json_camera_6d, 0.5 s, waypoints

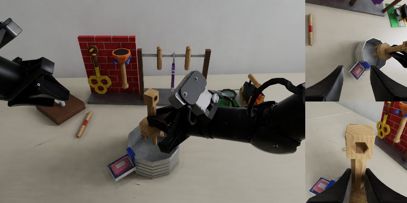R 8 34 451, -78 -3 62, 54 -54 65, 18. L -184 -9 389, 51 32 80, 86 -25 -45, 37. Camera 452, -2 -78 -62
{"right": {"position": [0.008, 0.034, 0.451], "rotation": [-0.318, -0.842, -0.435, 0.535, -0.538, 0.651], "gripper": 0.018}, "left": {"position": [-0.184, -0.009, 0.389], "rotation": [-0.057, -0.913, 0.405, 0.856, -0.254, -0.451], "gripper": 0.037}}

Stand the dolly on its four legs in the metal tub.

{"right": {"position": [0.009, 0.044, 0.457], "rotation": [-0.311, -0.844, -0.437, 0.535, -0.535, 0.653], "gripper": 0.000}, "left": {"position": [-0.184, -0.009, 0.389], "rotation": [-0.057, -0.913, 0.405, 0.856, -0.254, -0.451], "gripper": 0.038}}
